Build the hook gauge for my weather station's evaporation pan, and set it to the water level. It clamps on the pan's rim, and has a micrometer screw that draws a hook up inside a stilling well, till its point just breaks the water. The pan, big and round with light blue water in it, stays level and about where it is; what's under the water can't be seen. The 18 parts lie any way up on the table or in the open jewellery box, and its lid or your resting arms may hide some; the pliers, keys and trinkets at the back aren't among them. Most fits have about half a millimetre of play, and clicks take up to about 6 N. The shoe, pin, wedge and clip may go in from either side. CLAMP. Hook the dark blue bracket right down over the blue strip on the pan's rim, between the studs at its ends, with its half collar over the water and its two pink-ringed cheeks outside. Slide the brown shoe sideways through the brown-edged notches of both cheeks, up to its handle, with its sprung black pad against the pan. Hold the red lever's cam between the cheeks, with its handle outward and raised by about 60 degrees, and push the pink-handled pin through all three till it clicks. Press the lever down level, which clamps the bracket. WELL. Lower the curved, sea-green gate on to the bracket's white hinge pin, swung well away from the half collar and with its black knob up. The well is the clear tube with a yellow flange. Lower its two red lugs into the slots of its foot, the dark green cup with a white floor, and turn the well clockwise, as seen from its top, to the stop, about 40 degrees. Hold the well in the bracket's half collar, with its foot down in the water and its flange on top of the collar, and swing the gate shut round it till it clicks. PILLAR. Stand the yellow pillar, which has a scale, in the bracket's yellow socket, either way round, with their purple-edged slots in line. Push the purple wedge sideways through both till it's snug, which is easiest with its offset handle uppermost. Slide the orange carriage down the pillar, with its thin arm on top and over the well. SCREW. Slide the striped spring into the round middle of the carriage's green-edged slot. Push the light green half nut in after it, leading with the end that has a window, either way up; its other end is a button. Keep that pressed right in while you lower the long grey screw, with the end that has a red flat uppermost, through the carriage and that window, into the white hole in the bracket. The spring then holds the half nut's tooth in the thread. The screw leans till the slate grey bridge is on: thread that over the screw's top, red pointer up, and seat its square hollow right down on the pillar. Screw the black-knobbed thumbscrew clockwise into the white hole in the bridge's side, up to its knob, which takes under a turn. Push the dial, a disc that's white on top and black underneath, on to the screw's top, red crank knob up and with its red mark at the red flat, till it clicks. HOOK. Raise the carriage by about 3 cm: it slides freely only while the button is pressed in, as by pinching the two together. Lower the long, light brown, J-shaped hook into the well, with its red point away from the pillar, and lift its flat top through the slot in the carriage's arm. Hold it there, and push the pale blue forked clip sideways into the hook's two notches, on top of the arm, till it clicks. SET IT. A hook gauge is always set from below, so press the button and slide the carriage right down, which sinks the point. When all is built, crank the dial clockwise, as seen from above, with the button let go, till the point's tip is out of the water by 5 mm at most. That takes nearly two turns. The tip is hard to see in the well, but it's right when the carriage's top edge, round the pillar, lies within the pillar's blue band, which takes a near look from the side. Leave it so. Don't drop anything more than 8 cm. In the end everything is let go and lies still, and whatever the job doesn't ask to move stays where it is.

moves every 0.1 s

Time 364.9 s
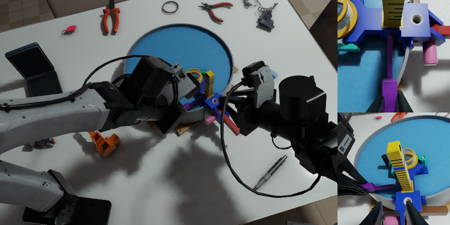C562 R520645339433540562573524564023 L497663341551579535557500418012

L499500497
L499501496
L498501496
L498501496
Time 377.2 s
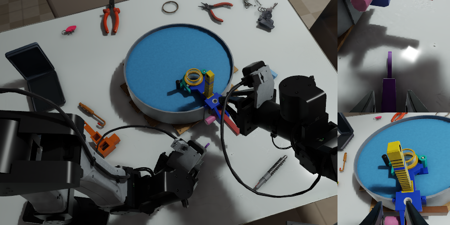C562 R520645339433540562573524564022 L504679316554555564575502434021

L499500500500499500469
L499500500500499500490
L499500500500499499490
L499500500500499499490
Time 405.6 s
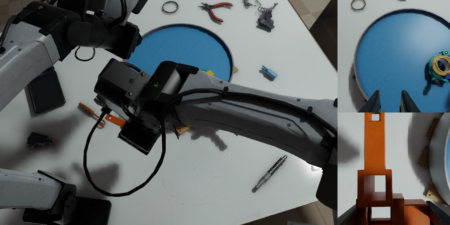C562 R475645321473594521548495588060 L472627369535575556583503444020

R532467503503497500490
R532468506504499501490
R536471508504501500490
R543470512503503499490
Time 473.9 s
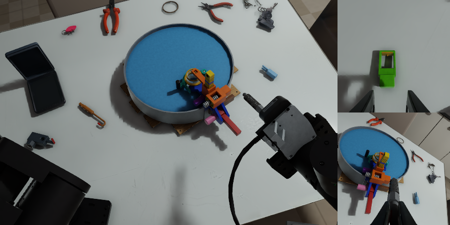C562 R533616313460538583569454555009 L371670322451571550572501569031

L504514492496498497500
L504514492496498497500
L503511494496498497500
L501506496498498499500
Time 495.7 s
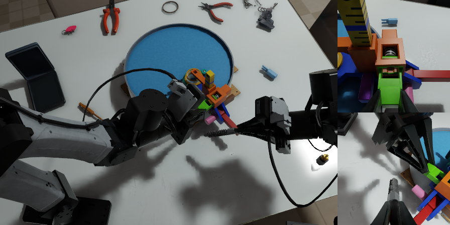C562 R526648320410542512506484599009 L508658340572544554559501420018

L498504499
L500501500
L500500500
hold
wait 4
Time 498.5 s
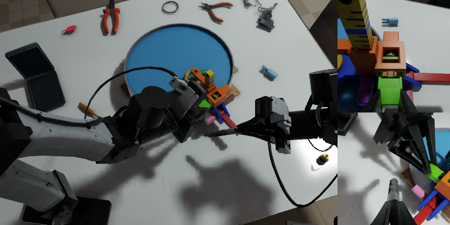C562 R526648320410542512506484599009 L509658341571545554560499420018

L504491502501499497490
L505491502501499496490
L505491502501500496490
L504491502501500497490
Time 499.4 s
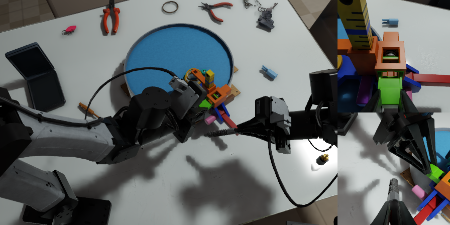C562 R526648320410542512506484599009 L509658341571545554561498421018

L503493502
L503493502
L503494501
L503494501
L503494501
L503494501
L503494501
L502494501
L502494501
L503495501
L502495501
L502495501
L502495501
L502495501
L502495501
L502495501
L502495501
L502496501
L502496501
L502496501
L502496501
L502496501
L502496501
L502496501
L502496501
L502497501
L501497501
L501497501
L501497501
L502501502
L504504503
L504505502
L504506503
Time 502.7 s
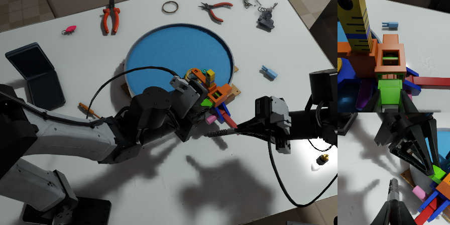C562 R526648320410542512506484599009 L510657342572543555561498421018

L504507505
L504507504
L504504503
L504501504
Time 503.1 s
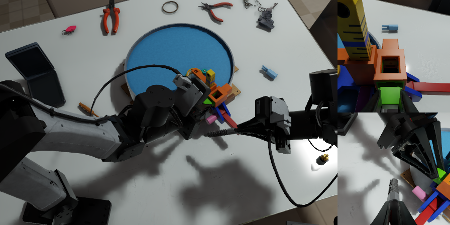C562 R526648320410542512506484599009 L512657343572543555561498421018

L503501503
L501502502
L500502501
L500502501
L500502502
L500502502
L500502501
L500502501
L500502502
L500502502
L500502501
L500502501
L500502501
R507486497496504499491 L500502501
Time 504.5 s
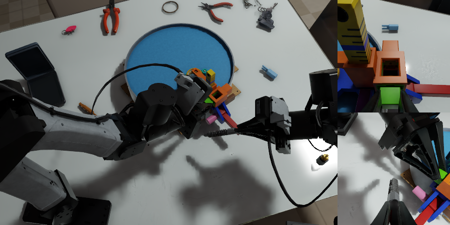C562 R526648320410542512506484599009 L512657343572543555561498421018

R515471493492508498491 L500502501
R512459504493510494491 L500502501
R505455517494510491491 L500502501
R501465523490511488491 L500502501
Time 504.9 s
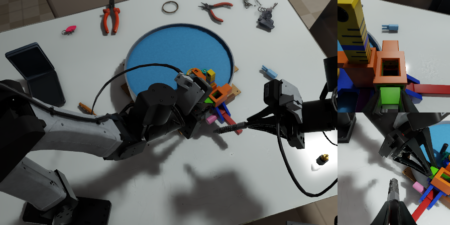C562 R530637320414550514515498599009 L512657343572543555561498421018

R499475523487511486491 L500502501
R496482522486511484491 L500502501
R495484523486511483491 L500502501
R495485523488512482491 L500502501
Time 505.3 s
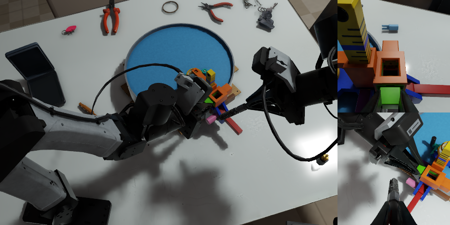C562 R528629327425565511524511596009 L512657343572543555561498421018

R494486524489513481491 L500502501
R493488523490513480491 L500502501
R492489524491514480491 L500502501
R492492524492514479491 L500502501
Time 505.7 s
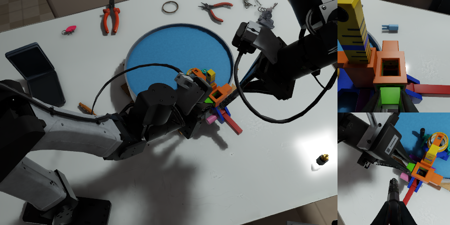C562 R525624332438578509535517592009 L512657343572543555561498421018

R491493524493514478491 L500502501
R489495524496515478491 L500502501
R488497524498515477491 L500502501
R488499522500515477491 L500502501
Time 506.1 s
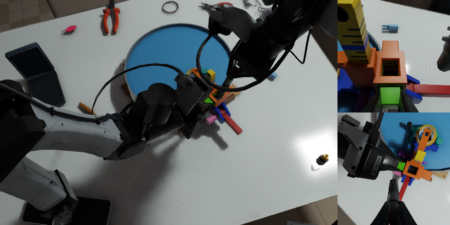C562 R520621339460591507550515586009 L512657343572543555561498421018

R488502523502515478491 L500502501
R493503518504512483491 L500502501
R499508515504508489491 L500502501
R503510512503505493491 L500502501
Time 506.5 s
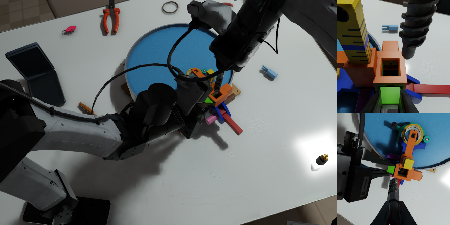C562 R516622344474596511559507581009 L512657343572543555561498421018

R502511512503503496491 L500502501
R501512511502502497491 L500502501
R501513507500501496491 L500502501
R503517503499501495491 L500502501
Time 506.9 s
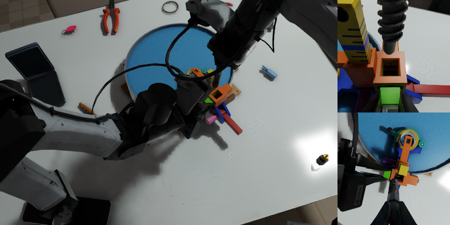C562 R515622346473595514559505580009 L512657343572543555561498421018

R503519504499501495491 L500502501
R503519503499501496491 L500502501
R504517502500501496491 L500502501
R504514501500501496491 L500502501
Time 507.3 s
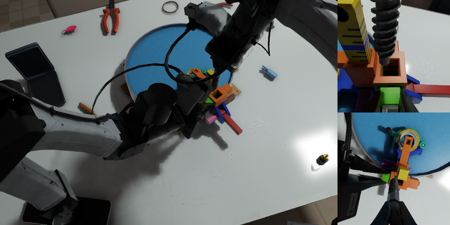C562 R515626347474596513559505580009 L512657343572543555561498421018

R505510500500501496491 L500502501
R505506501501501496491 L500502501
R505506501500501496491 L500502501
R505506501500501496491 L500502501
R504506501501501496491 L500502501
R504506500500501497491 L500502501
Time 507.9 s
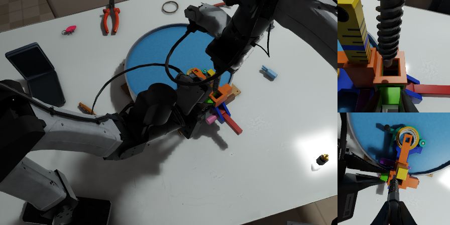C562 R516627347475596513560505580009 L512657343572543555561498421018

R502505500 L500502501
L500502501
L500502501
L500502501
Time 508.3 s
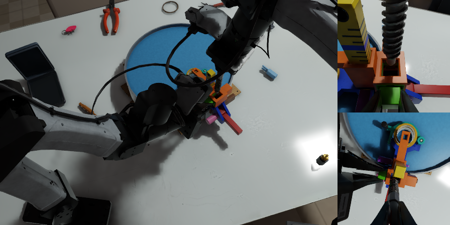C562 R516628347477596513560504580009 L512657343572543555561498421018

L500502501
L500502501
R499503499500500499491 L500502501
R498506499500500497491 L500502501
R498507499500500497491 L500502501
R498507499 L500502501
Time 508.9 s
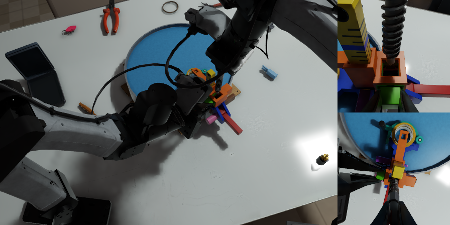C562 R516629347478597514561502579009 L512657343572543555561498421018

R498509499 L500502501
R499507499 L500502501
R498504499 L500502501
R498502499 L500502501
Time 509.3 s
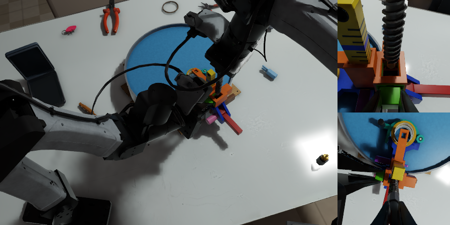C562 R516631347479597514561502579009 L512657343572543555561498421018

R498501499 L500502501
R498501499 L500502501
R498501499 L500502501
R498501499 L500502501
L500502501
L500502501
L500502501
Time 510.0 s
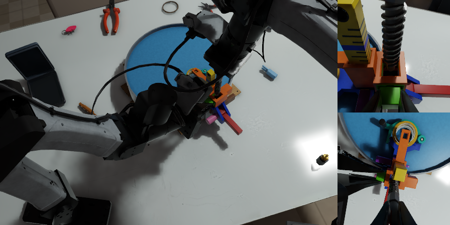C562 R516631347479597513561502580009 L512657343572543555561498421018

L500502501
L500502501
L500502501
R500501500 L500502501
R499501500 L500502501
R500504500 L500502501
R500506500500500499491 L500502501
R501508499 L500502501
R501509500 L500502501
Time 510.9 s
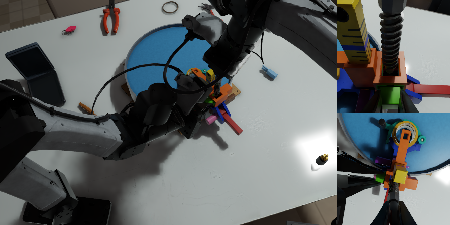C562 R516632347480597513560501580009 L512657343572543555561498421018

R501509500 L500502501
R502509499 L500502501
R502508499 L500502501
R502507499 L500502501
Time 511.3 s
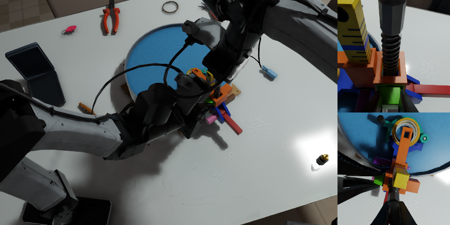C562 R516636347481597513560502580009 L512657343572543555561498421018

R502503499 L500502501
R502500499 L500502501
R502498499 L500502501
R502497499 L500502501
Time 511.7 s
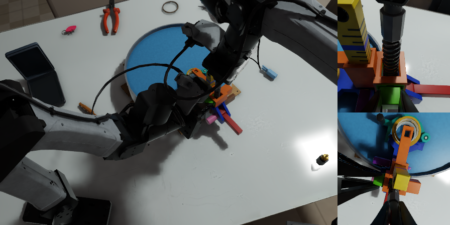C562 R516637347481597512560502580009 L512657343572543555561498421018

R502497499 L500502501
R502497500 L500502501
R502496500 L500502501
R501495500 L500502501
R501496500 L500503501
R501495500 L500502501
R501495500 L500502501
R501495500 L500502501
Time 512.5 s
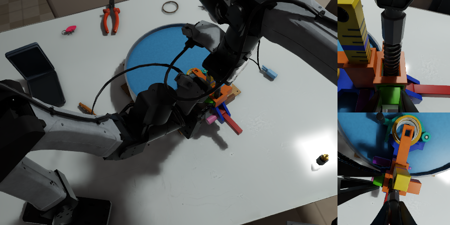C562 R516637347481597512560502580009 L512657343572543555561498421018

R501495499 L499502501
R500497499 L500502501
L500502501
L500502501
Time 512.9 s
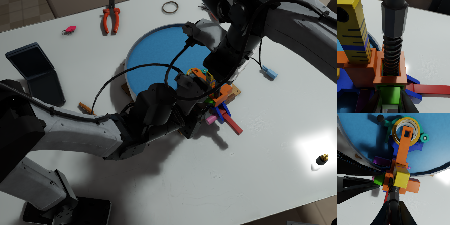C562 R516636347480597513560501580009 L512657343572543555561498421018

L500502501
L500502501
R499503501499501499491 L500502501
R498505501 L500502501
R498507502 L500502501
R498509501 L500502501
R499512501 L500502501
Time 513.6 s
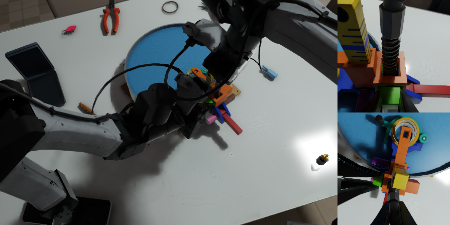C562 R516637347480597514561501579009 L512657343572543555561498421018

R500514499 L500502501
R500510499 L500502501
R500506500 L500502501
R500504500 L500502501
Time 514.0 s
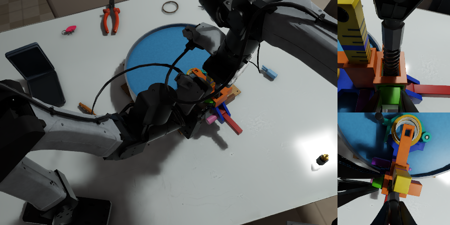C562 R516639347480597513561501579009 L512657343572543555561498421018

R500504500 L500502501
R500504500 L500502501
R500504500 L500503501
R500504500 L499502501
R500504500 L499503501
R500504500 L500502501
R500504500 L499503501
R500504500 L499503501
R500504500 L499503501
R500504500 L499503501
R500503500 L499503501
R500501500 L499503501
L499503501
L499503501
L499503501
L499503501
L499503501
L499503501
L499503501
L499503501
L499502501
L499503501
L499503501
L499503501
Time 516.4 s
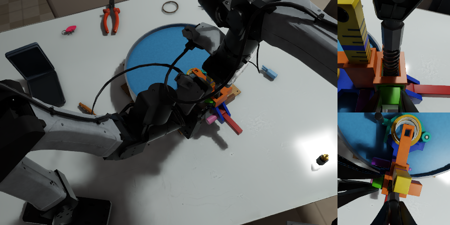C562 R516639347481597513561501579009 L512657343572543555561498421018

L499503501
R500501500500500500516 L499503501
R500501500500500500516 L499503501
R500501500500500500512 L499503501
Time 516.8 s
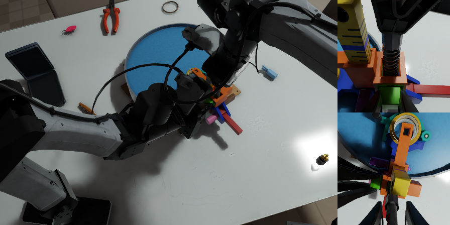C562 R516640347482598513561501579023 L512657343572543555561498421018

R499497499 L499503501
R499496499 L499503501
R499496499 L499503501
R499496499 L499502501
R499496499 L499503501
R499496499 L499503501
R500496499 L499503501
R500496499 L499503501
R500496499 L499503501
R500496499 L499503501
R500496499 L499503501
R500497499 L499503501
